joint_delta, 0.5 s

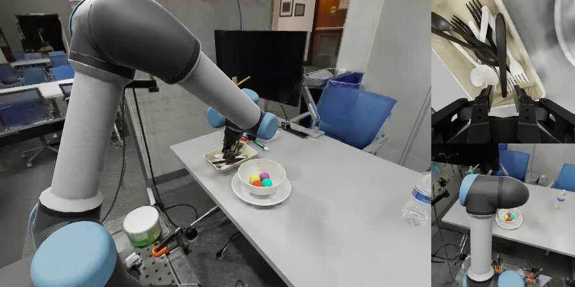R joints -169 -61 102 -128 -67 37, 537 337 81, -12 37 -92, -47 -84 -27, 30. Camera 94 -324 575, 45 75 -49, 84 -54 -5

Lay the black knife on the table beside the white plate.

R502521492487500502499
